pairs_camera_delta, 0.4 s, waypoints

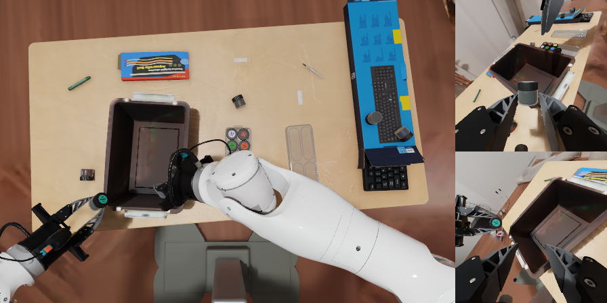R -140 68 652, -68 2 73, 56 -62 54, 49. L -306 123 664, 45 -51 73, 57 79 20, 32. Camera 875, 1 -9 -100

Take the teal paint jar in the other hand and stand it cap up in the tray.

R: position x=-34 y=+7 z=-10 rotation rx=-6.4 ry=-11.9 rz=+0.2 grip=+2 | L: position x=+77 y=-22 z=+21 rotation rx=+7.4 ry=+12.0 rz=-5.9 grip=-32
